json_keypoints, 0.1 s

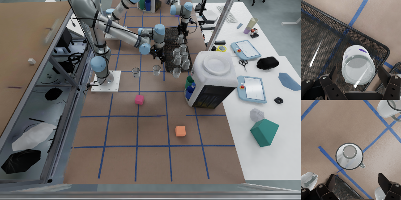R 486 -253 138, -1 0 -100, -72 69 1, 87. L 760 178 78, 0 0 -100, 54 -84 0, 81. Camera 432 -1123 1004, -2 48 -88, 100 0 -2
{"right": {"points": [487.6, -252.6, 258.1, 525.1, -289.4, 137.7, 447.7, -215.7, 138.5]}, "left": {"points": [759.2, 178.0, 198.1, 787.2, 135.9, 78.1, 732.1, 221.0, 78.2]}}

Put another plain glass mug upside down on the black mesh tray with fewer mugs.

{"right": {"points": [484.3, -263.6, 252.8, 522.2, -300.6, 132.5, 444.5, -226.6, 133.2]}, "left": {"points": [759.1, 178.0, 198.1, 787.3, 135.7, 78.1, 731.9, 221.2, 78.2]}}
